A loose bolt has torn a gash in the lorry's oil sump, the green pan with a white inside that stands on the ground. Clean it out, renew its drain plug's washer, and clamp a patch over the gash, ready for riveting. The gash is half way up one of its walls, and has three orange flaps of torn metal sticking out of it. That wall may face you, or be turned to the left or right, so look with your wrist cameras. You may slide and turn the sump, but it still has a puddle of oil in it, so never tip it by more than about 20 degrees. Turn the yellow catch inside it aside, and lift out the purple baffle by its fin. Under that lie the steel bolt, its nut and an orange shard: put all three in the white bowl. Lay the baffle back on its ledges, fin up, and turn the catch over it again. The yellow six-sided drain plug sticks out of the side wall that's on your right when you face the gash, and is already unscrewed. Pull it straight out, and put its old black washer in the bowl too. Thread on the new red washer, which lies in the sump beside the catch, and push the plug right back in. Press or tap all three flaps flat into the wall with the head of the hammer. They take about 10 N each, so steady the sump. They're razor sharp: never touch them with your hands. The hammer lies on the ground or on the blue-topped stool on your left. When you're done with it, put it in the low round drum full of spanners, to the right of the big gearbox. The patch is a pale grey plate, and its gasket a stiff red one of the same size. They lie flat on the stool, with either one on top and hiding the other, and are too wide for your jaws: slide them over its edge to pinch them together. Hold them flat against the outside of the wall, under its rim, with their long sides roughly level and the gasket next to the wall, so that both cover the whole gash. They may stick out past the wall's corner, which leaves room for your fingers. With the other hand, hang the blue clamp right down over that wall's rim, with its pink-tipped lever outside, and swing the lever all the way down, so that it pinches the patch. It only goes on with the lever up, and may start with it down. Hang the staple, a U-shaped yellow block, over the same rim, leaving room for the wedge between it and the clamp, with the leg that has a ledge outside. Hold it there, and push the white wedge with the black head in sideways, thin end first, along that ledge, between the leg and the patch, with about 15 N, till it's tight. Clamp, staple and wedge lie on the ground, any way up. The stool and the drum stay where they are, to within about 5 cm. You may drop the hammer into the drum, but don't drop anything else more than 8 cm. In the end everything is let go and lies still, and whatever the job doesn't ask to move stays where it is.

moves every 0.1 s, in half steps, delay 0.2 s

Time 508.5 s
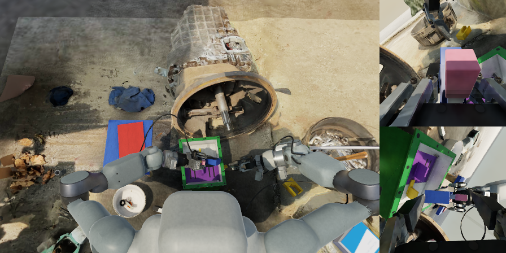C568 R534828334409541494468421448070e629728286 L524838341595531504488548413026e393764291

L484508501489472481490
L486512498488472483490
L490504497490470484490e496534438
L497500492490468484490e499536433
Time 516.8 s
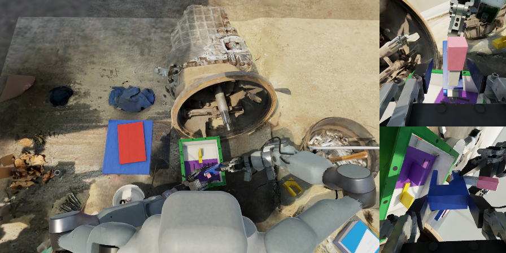C568 R523834334409541493468422447052e624733292 L519831330580520557549533419051e385771261

L479492507491494505500
L480484515492494503500e486486487
L477486516492494503500e487486485
L475488515492492503500
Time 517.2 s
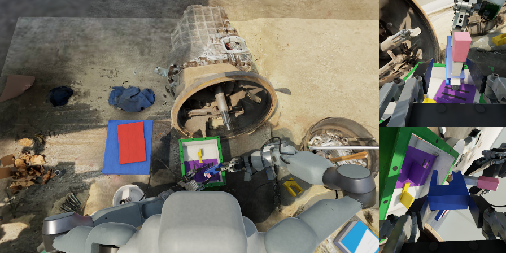C568 R523834334409541493468422447052e624733292 L514830331577525558551530419051e381767259

L474488517491492505500
R502504496 L483490516496494503500
R506504492503496499490 L482488523496494503500
R510504489506494496490 L477488529494490504500
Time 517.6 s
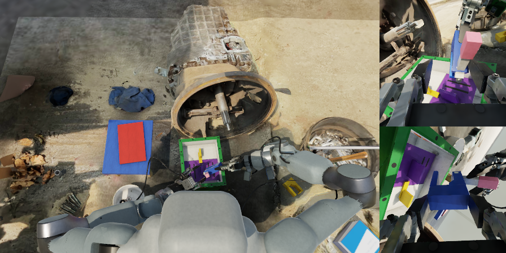C568 R523833335409541494469422446052e625732292 L511830332574531559553526419052e379765257

R513504486506494496490 L469484536495490506500
R513504482506492496490 L470482539494490504500
R511504481506492496490 L473482538494490504500
R508502484505494498490 L477482533496490505500
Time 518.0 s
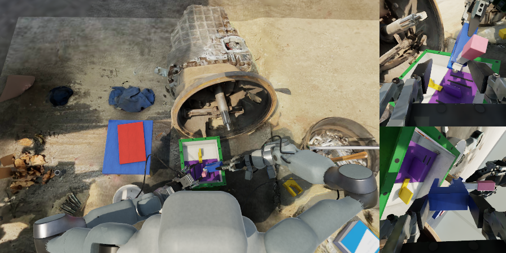C568 R525832335410543492470426440052e625731291 L506829335570538561557522421052e377763257

R509504482504492497490 L478480532496492505500
R507500486505492498490 L481482526494492504500
R506494496510494498490 L482486524492492503500
R507494495510494498490 L482486523492492503500
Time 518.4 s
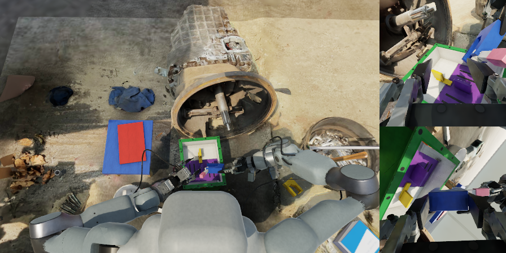C568 R527833332411545490472429436052e626730290 L501828340564544563561520423052e376761258

R506494492507494499490 L480484524493492505500
R503496493507494499490 L483486521494494504500
R505496494507494499490 L484484524495494502500e500500496
R505496494507494499490 L482488523491492505500e501502494
